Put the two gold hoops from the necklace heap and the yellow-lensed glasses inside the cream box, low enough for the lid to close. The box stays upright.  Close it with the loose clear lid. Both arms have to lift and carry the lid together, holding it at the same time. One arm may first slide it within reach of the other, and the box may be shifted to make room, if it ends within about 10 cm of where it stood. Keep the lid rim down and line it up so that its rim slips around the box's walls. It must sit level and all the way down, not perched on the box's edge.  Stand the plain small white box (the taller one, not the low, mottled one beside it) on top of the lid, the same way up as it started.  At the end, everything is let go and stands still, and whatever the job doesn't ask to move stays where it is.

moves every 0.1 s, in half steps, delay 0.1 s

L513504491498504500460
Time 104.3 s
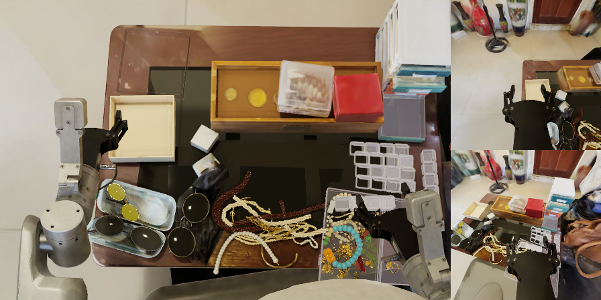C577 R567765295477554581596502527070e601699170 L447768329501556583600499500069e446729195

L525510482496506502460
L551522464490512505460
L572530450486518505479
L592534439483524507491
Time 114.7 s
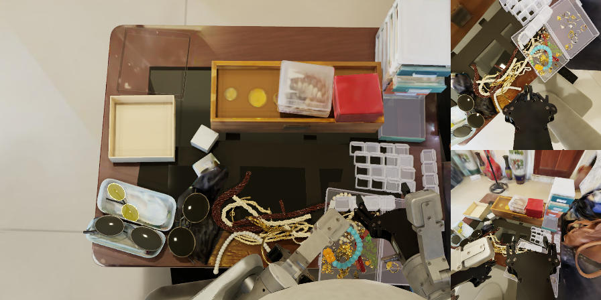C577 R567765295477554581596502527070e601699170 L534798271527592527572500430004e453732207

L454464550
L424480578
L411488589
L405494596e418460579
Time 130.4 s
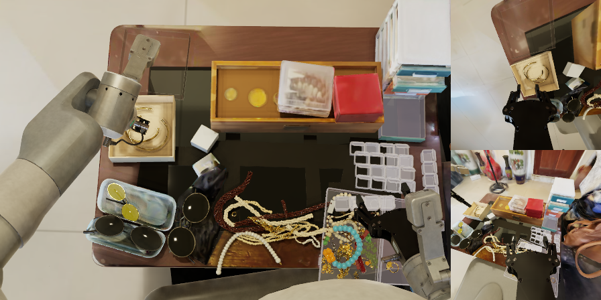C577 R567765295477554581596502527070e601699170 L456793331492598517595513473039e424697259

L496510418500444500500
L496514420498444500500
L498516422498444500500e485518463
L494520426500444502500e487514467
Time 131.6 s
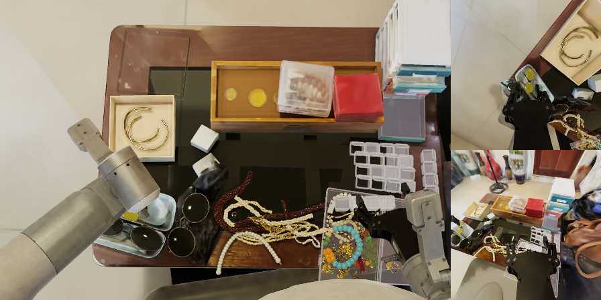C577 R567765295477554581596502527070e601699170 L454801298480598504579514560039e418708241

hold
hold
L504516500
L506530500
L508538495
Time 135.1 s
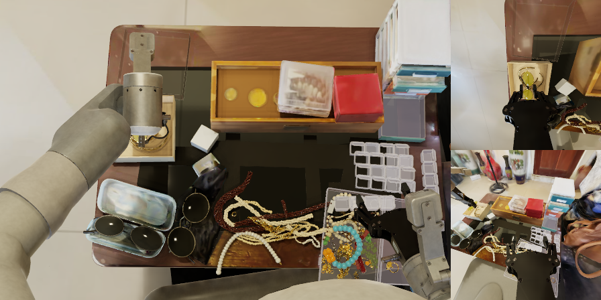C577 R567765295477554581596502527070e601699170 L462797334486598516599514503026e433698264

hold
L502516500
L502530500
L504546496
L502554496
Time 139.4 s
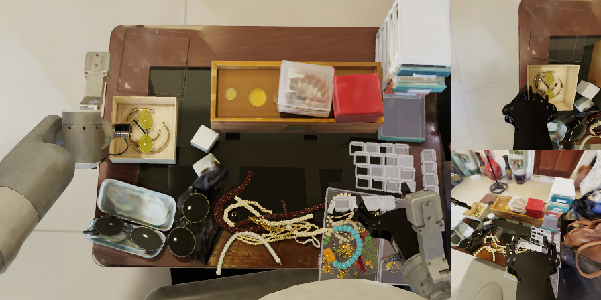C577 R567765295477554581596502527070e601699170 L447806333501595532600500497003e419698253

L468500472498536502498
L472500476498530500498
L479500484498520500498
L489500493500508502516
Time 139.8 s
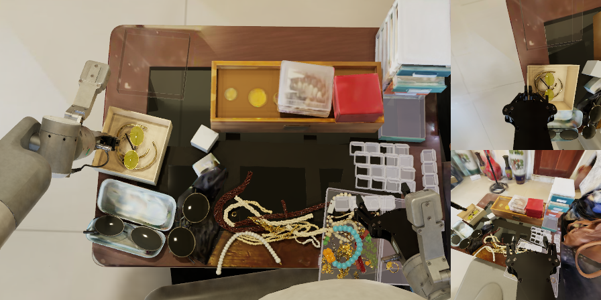C577 R567765295477554581596502527070e601699170 L443806329508595530597500475003e415694252

L494500498500502502516
L500500500500500500513
hold
hold
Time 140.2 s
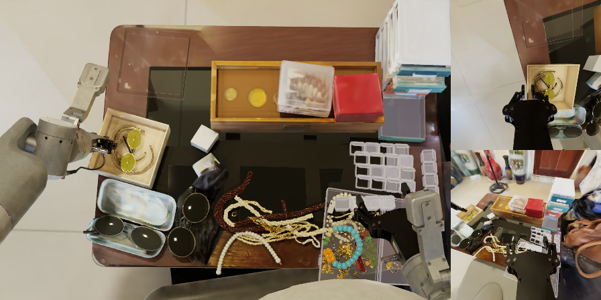C577 R567765295477554581596502527070e601699170 L442806328509595530596500472017e414693251

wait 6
L500484500
L500470500
L502460506504502500518
L505460508508504499518
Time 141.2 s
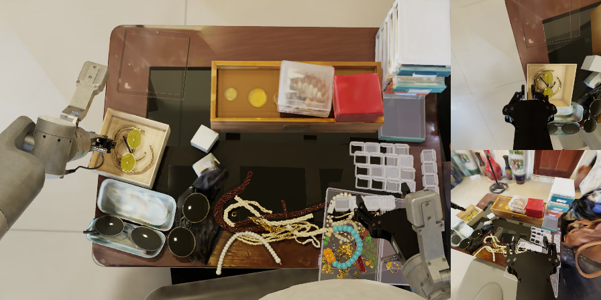C577 R567765295477554581596502527070e601699170 L442803328508595530596500472020e413692251

L522472520508504501513
L539482537510504501500
L575488558514508501500
L586492572516508503500
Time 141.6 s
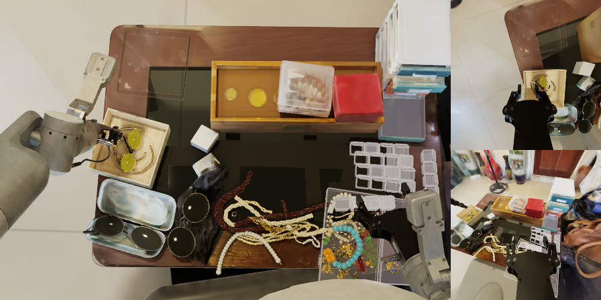C577 R567765295477554581596502527070e601699170 L447798333508593536595503470035e413691252

L600494578518510501500
L603494580518510501500e571536539
L596496573516510503500e575534534
L593500565514508501500
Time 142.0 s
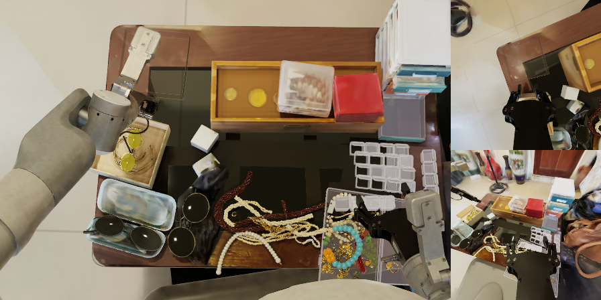C577 R567765295477554581596502527070e601699170 L465796350509588547593510465035e425696260

L574500554512506501500
L562498545510506499500
L540500529508504499500
L525500518506504502500
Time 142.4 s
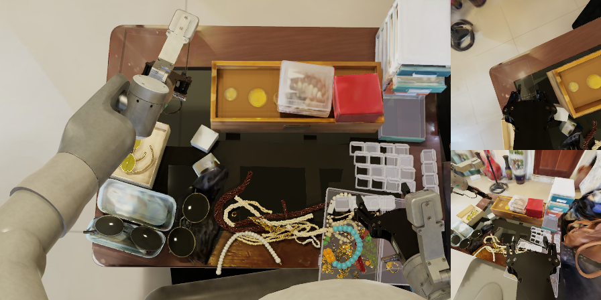C577 R567765295477554581596502527070e601699170 L478796360510584554592513462035e437700265

L513500507
L506500502
hold
hold
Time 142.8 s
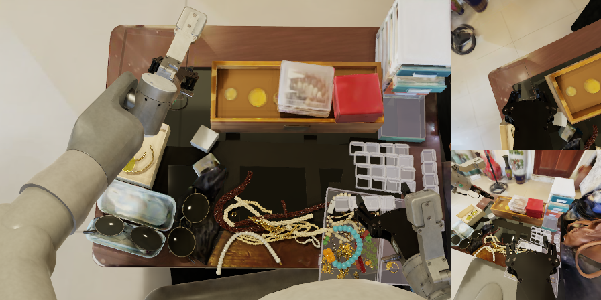C577 R567765295477554581596502527070e601699170 L480796362511583555591514461035e440700266

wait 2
L504504502502506506500
L504506504507512511500
L508508505514524521500
L511510507518534529500
L513514507521538533500
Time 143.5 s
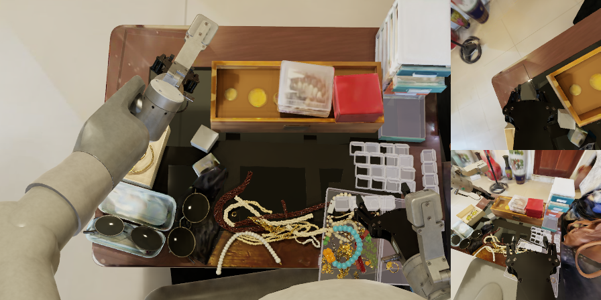C577 R567765295477554581596502527070e601699170 L481798363508579560583528452035e442700267

L511514509521538533500
L509518507516530527500
L506522506512524521500
L504530500505512512500
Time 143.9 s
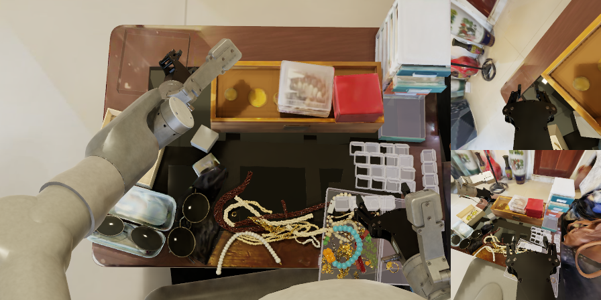C577 R567765295477554581596502527070e601699170 L483800365508572569561551439035e446701268

L502538496
L498530498
L492522497
L490516497
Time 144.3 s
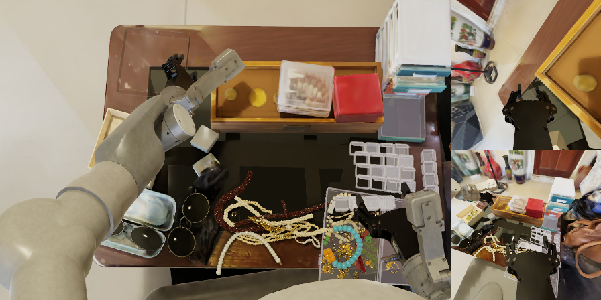C577 R567765295477554581596502527070e601699170 L482806365508572569558553438035e452704267

L493518492
L499514482498504502500
L498510472496508504500
L493510462494512506500
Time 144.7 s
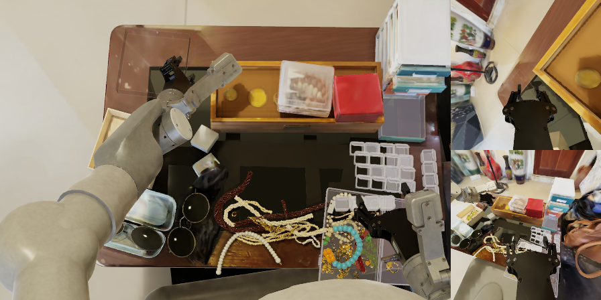C577 R567765295477554581596502527070e601699170 L482808364509571569556554437036e451705266

L489510457493514509500e453494492
L488510455491514511500e453494490
L488510453491512509500
L490508453491514509500
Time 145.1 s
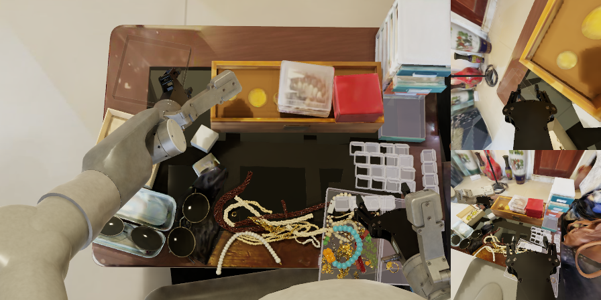C577 R567765295477554581596502527070e601699170 L481808357511574566546555431036e444703265

L490508453491514509500
L491508461493512509500
L491508467492510507500
L492508479494504504500
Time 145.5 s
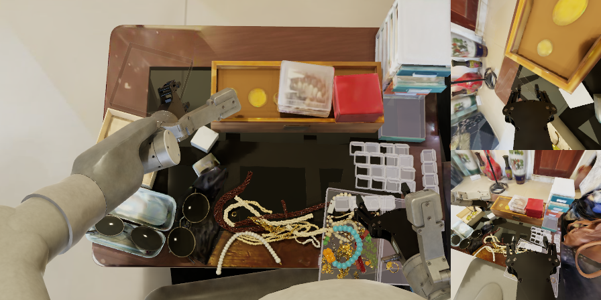C577 R567765295477554581596502527070e601699170 L480808350513577562537555425037e438700265

L493508487
L495508490
L495508490
L495508490
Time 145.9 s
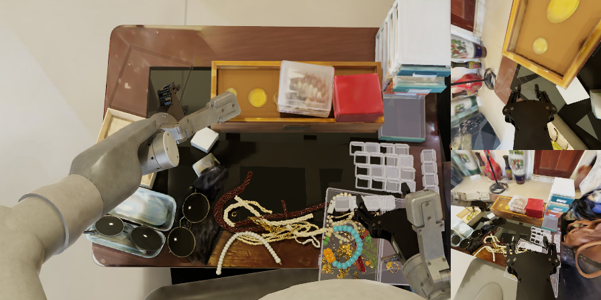C577 R567765295477554581596502527070e601699171 L480808349513578561535554424037e437700265

L495508490
L495508492
L495508492
R484504505498500502461 L500498496
R471508510494502504461 L504488502
R438518523489504509473 L504466502496496494500
R412524535487506513492 L502444504495492488500
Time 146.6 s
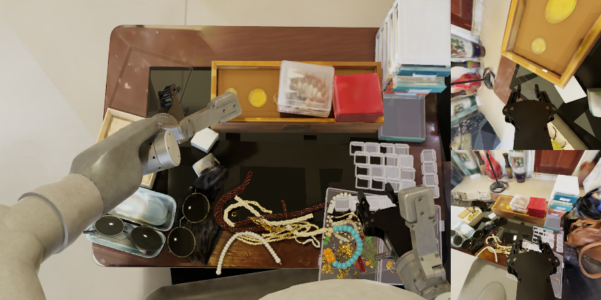C577 R562766296477557579597504526036e598703173 L480807348512579559536552423037e436699265

R383524547483506517500 L489444509492482479531
R368528552481508519500 L483454507488474469531
R358526559482508521500e427580588 L458476507483468465522
R358530557480508522500e429568594 L440488509483466463505
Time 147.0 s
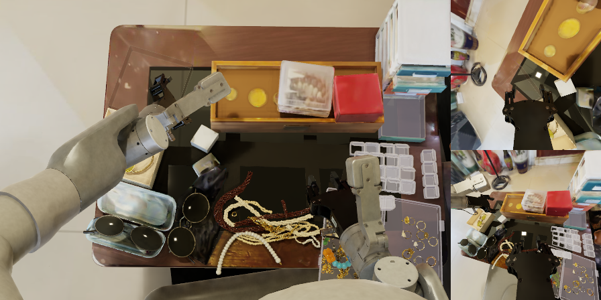C577 R540774304474565571597518518032e585717183 L478799348518582554554538425065e428695263

R360528557481504519500 L426500506481464461500
R358528557480506522500 L426504502481464461500
R360530555480508522500 L424504506481464463500
R360530555480508522500e466532625 L426504504481466463500
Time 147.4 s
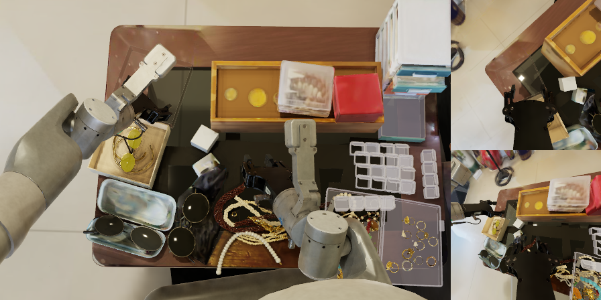C577 R513782314468572562593534509032e569727202 L466799348529583547578508438067e423695259

R368534560479506518500e485526646 L432502505485468465500e494520478
R377534570481504516500 L438504505486470469500e501522484
R400536580483504513500 L456504501488478479500
R416538585483504513500e478478654 L472502504493486489500
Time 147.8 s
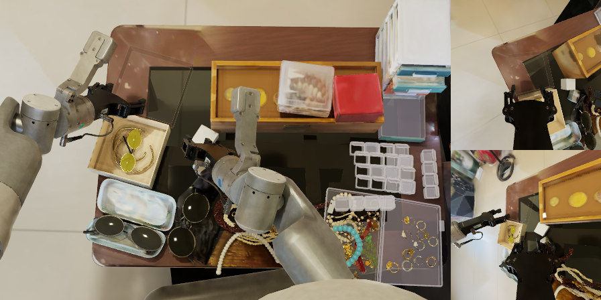C577 R487790324460576551587548496032e563730228 L454800348539580545588482456067e422698256

R444534579489504509500 L492498505498494494500
R463528571492502507500 L498500502
R475520546494502504500
R485508533498500502500
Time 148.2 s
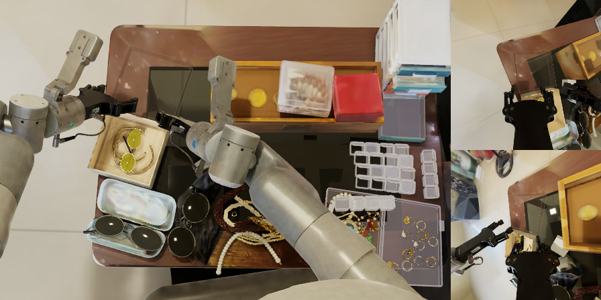C577 R476798337455577545583555489032e559725251 L451800348540580545589478460067e422699255

R489502515 L500496504
R496500506 L500496504
L500498504
L502498504
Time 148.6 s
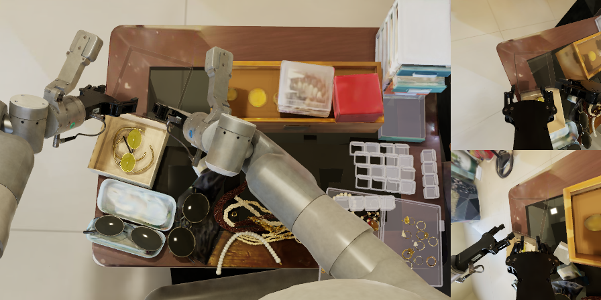C577 R475799340455577544583555488032e558723257 L451800348540580545589478460067e422699255

L502496504
L500496502
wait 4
R508508497504504496500 L500510502
R518514497505506492500 L500524502
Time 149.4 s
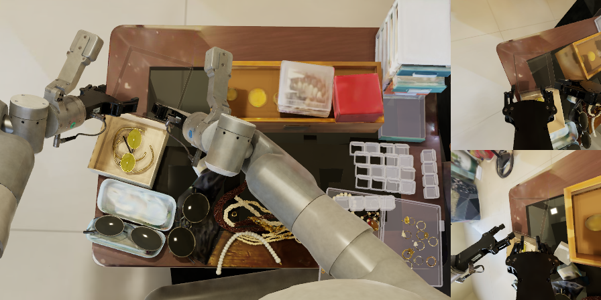C577 R475799340455577545583555488032e558723257 L451800348540580545589478460067e423699256

R515526491502504494500 L504530502
R510530493e509496513 L506530500
R504530496e506492522 L506522498
R508526505 L508518497
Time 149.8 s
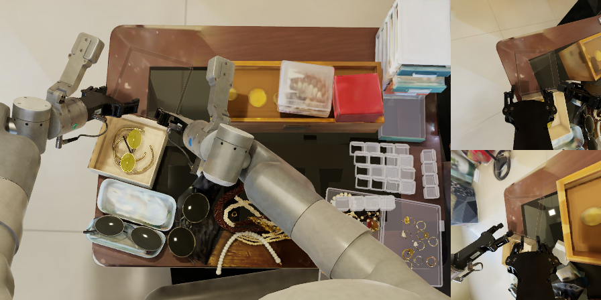C577 R476803339458578547583553486032e558723257 L452805349540580545589478460067e427702257

R500520506502498498491 L508512497500502500492
R494514502500498498491 L512508495500502500492
R490506503500500500494 L512506495500502500495
R492506507 L512506495
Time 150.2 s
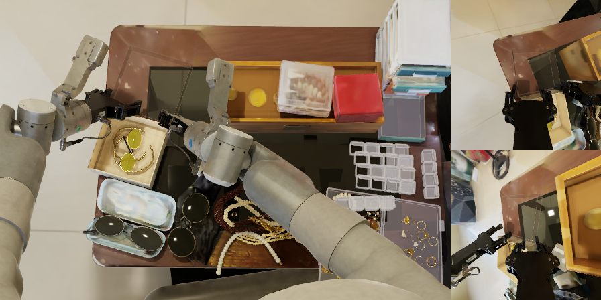C577 R476807340458578547584553487024e557720260 L453807348540580545589478460061e429703258

R496504502 L512506495
L516504495
R502504498 L518504495
R502504498 L518504495
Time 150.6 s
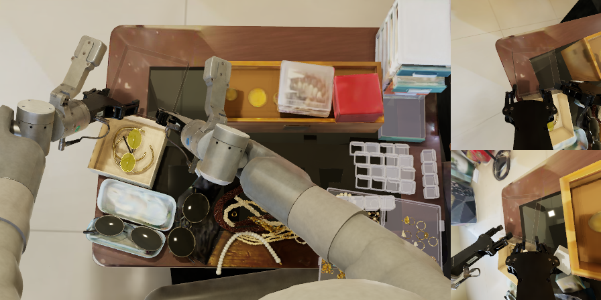C577 R475807341458577548584553487024e556719263 L452807349539580546589479460061e429703258

R502504498 L517504493
R502504496 L517504493
R502504496 L517504493
R502504496 L517504493
R502498496 L519504492
R502492496 L523504490
R500484498 L521494492
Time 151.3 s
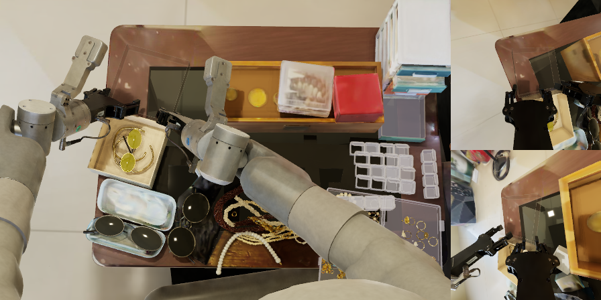C577 R475807340459578548584552487024e557719263 L452807349539580546589479460061e429703258

R496474502 L516484495
R494460506 L514468499
R494450506e531502512 L512460501
R492442505502498502500e535500513 L512450499502500498500
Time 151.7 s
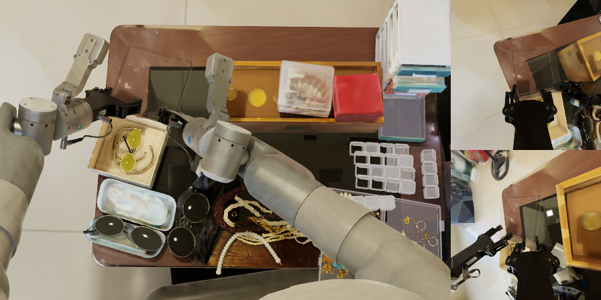C577 R476803340460579547585551486024e560720263 L453803348540580545589478460061e425701256

R492436507506496502500 L512444499
R490444497504498504500 L507452489
R489456487 L509464481
R486472471502498502500 L505480465502502498500
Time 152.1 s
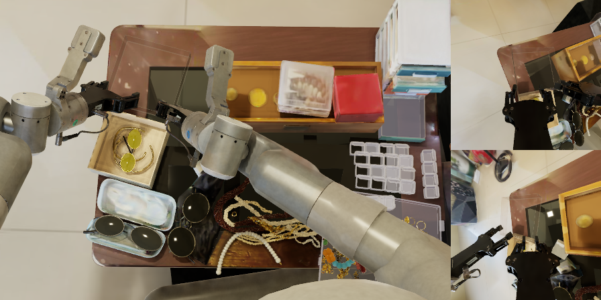C577 R476793340460578548585551488024e566721264 L453793348539580546590479461061e417696252

R483482461 L503490456
R478496444e515510487 L497504436
R477500432504498502500e515512483 L494510426500500496500
R476502426504496500500 L494512418e465502435
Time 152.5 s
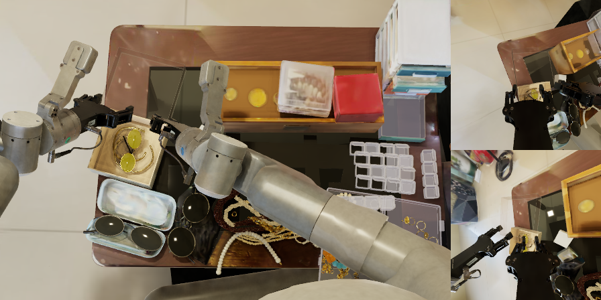C577 R474791331460578549585551488024e568723260 L451791339539579548590480461061e409694244

R474504422 L493512416500502496500e467500434
R474502428502496502500 L496512422
R475502432 L496512426500500498500
R480500443 L499508438
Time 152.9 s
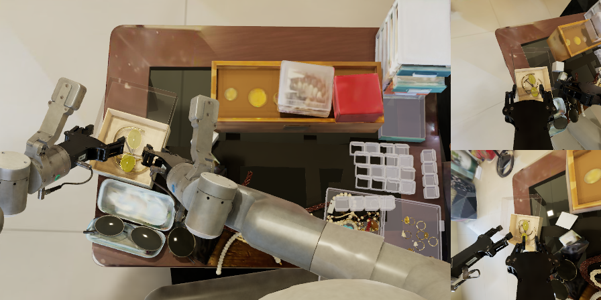C577 R471793317460577550586551491024e570726255 L447793325539578549590479461061e403693233

R480500451 L502508446
R483496465 L503506462
R486496475 L506506471500502498500
R489494487e503498508 L511504483
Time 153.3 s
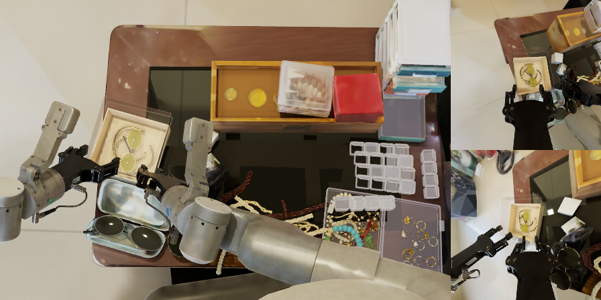C577 R469794309460577549586551491024e570727252 L445794317539578549590479462061e400691227

R492492495e503496512 L511502489
R494490502 L514500495
R494492504 L514500495
R494492502 L514502495
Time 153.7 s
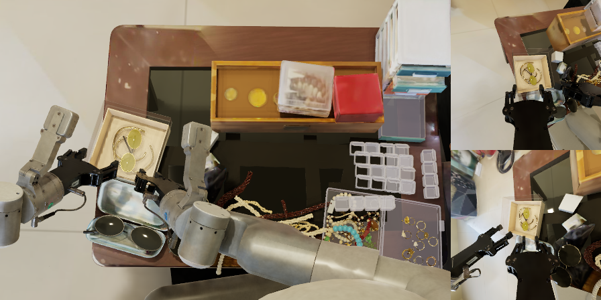C577 R468794308459577549586551491024e570727253 L445794316539578550590480462061e400690227

R494492502 L514502495
R494492502 L514500495
R494492502 L514500495
R492496501502500502500 L512506495500504498500
R490502501502502504500 L510510497500506498500
R490506499 L510514497500506498500
R492506499 L512514497
R492504499 L514512497
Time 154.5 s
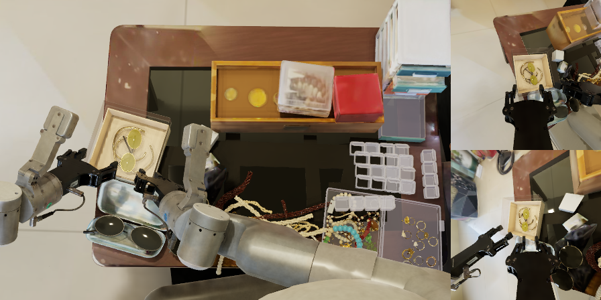C577 R468796308459576550585552490024e569727252 L444796316540578549589480460061e400691227

R492504499 L514512495
R492506499e495494512 L514514495
R494506498e495494514 L514514495
R494504504 L514514497
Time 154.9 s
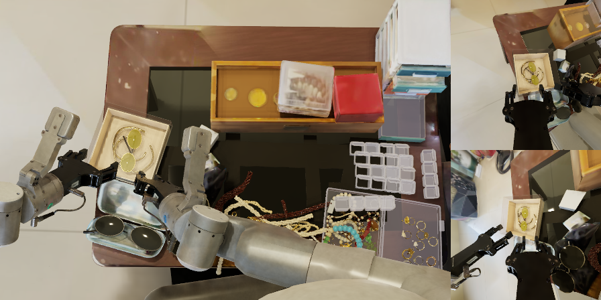C577 R467798307459577550585552490024e568727253 L444798316539578549589480460061e401692228

R496506506 L516516497
R496506504 L516514497
R494506502 L514514495
R494506502 L514516495
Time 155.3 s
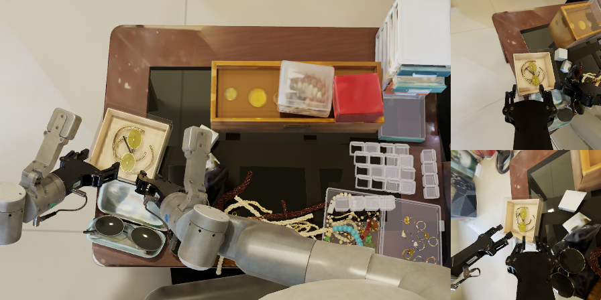C577 R468800308459576550585552490024e568726253 L445800316540578549589480460061e402694229

R494506500 L514516495
R494506498 L514514495
R492506499e493494511 L514516495
R492504499e493494513 L514512495
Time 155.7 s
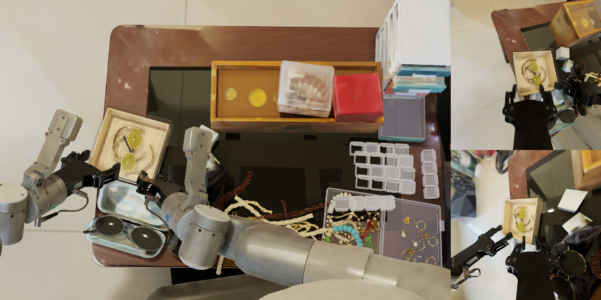C577 R468802308459576550585552490024e567726253 L445803316540578549589480460061e403695230

R492498503 L514506495
R494496502 L514504495
R494494500 L514504495
R494494500 L514504495
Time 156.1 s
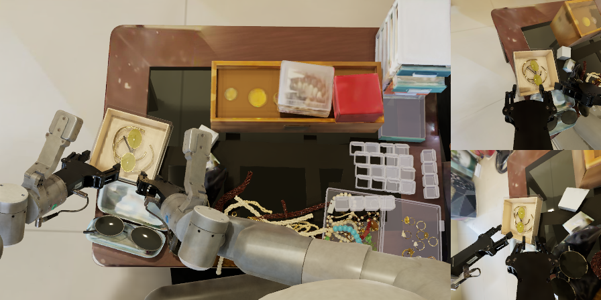C577 R468803308459576550585552490024e567726255 L444803316540578549589480460061e403695230

R494494500 L514504495
R494494500 L514502495
R494494500 L513502493
R494496500 L514502495
R500488498500502502510 L504500498498502498507
R506480498500502502510 L494496500498502498507
R514468497500500500507 L488488501500502500505
R524468500 L484478503
